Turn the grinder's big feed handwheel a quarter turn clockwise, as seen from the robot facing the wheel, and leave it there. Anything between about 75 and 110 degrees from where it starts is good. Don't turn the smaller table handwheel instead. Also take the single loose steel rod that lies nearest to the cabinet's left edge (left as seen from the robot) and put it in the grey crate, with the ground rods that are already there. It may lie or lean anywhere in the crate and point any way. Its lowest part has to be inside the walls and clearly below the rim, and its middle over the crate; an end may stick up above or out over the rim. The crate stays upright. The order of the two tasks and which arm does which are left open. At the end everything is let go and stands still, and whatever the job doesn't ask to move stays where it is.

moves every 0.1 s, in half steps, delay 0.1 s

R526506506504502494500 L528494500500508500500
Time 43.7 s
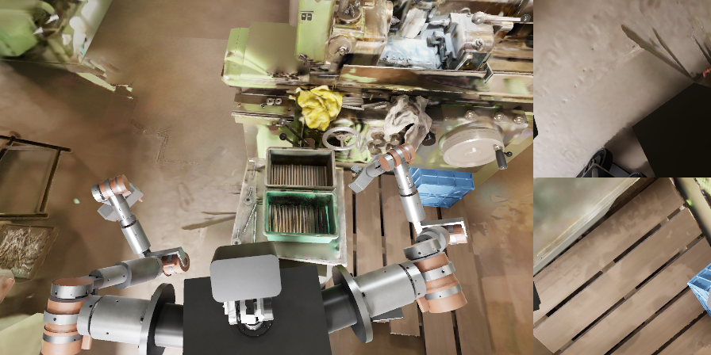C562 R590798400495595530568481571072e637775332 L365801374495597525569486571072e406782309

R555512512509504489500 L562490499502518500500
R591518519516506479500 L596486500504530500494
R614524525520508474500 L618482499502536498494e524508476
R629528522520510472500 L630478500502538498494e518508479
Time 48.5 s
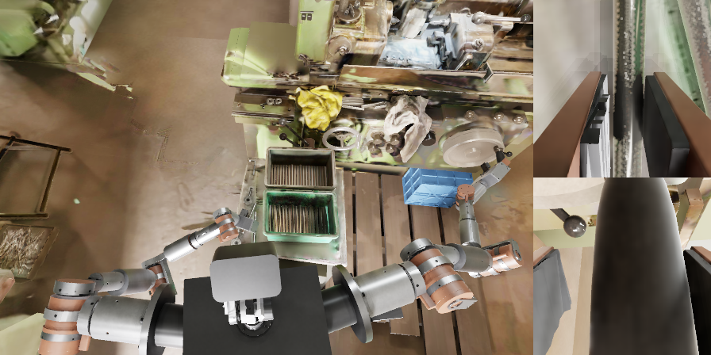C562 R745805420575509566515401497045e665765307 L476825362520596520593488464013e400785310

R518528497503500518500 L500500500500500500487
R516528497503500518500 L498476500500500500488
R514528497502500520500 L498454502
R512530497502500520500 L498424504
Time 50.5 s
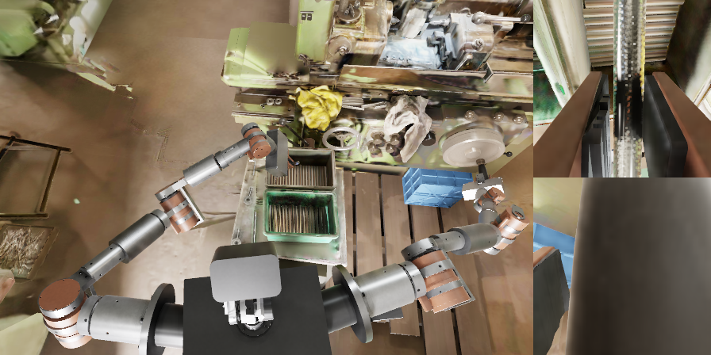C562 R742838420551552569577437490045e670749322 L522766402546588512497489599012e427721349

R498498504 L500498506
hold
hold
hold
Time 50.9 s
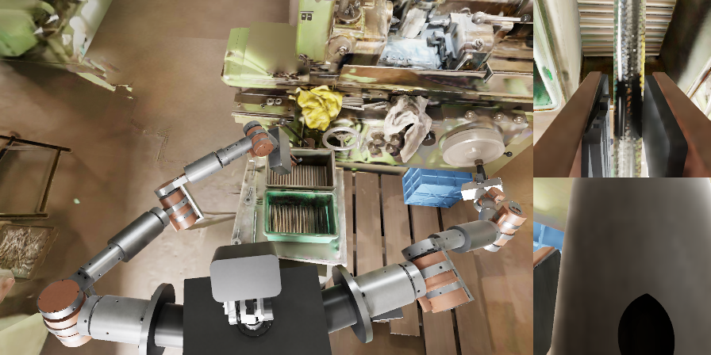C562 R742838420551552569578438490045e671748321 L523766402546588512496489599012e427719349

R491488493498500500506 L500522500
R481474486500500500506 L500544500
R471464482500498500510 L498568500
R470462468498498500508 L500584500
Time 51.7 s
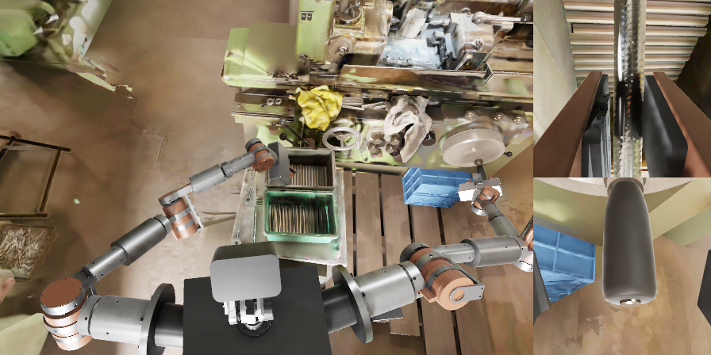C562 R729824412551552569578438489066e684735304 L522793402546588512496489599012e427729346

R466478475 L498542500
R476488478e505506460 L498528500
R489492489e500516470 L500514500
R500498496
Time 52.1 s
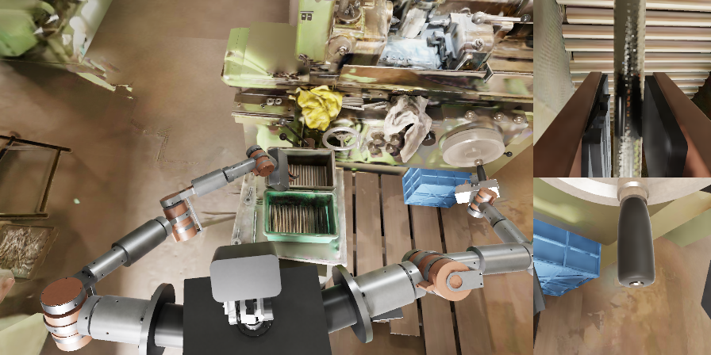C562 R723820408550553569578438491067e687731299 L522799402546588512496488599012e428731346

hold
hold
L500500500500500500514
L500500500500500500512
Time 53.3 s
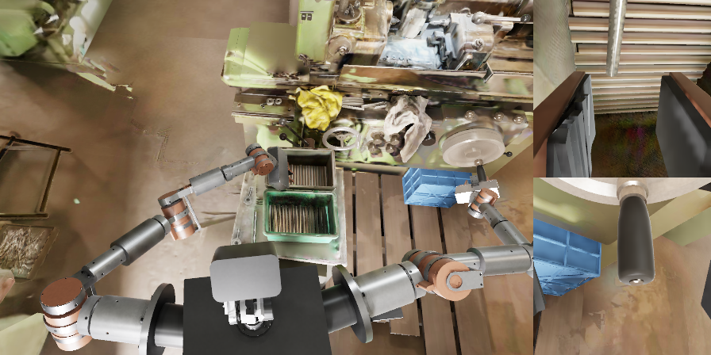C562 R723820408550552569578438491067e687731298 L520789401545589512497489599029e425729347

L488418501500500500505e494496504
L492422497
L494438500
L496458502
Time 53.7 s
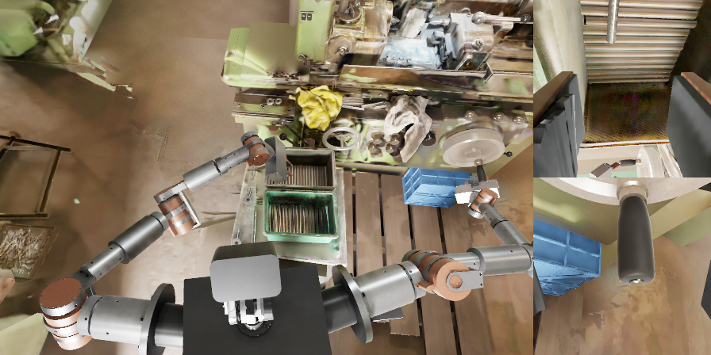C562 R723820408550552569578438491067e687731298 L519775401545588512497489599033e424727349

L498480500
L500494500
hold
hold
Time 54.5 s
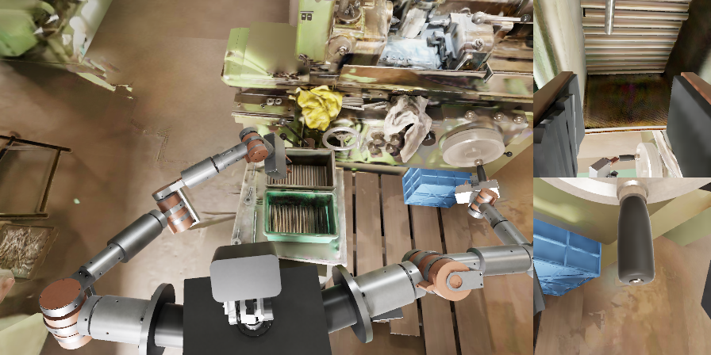C562 R723820408550552569578438491067e687731298 L519773401545588511496489599033e423725350

hold
hold
hold
hold
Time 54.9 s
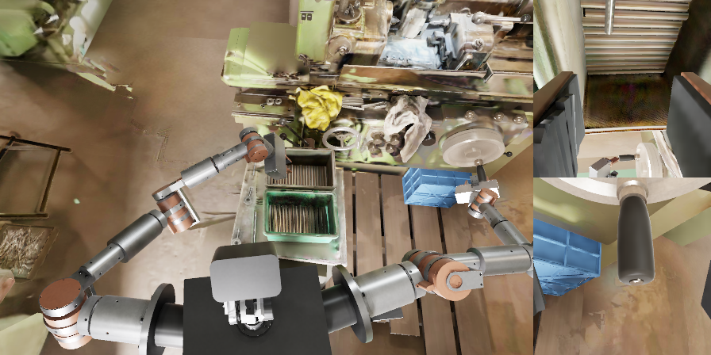C562 R723820408550552569578438491067e687731298 L519773401545588511496489599033e423725350

hold
hold
hold
hold
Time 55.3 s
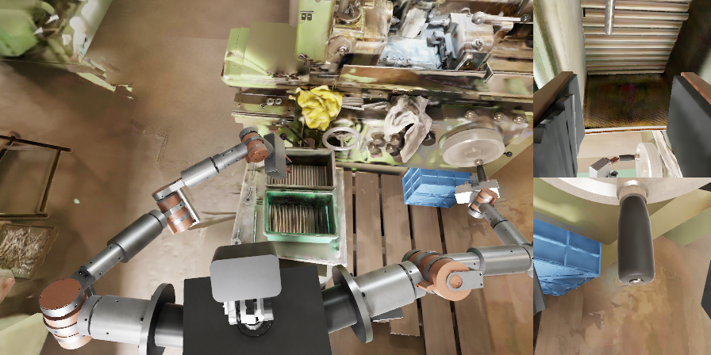C562 R723820408550552569578438491067e687731298 L519773401545588511496489599033e423725350

done
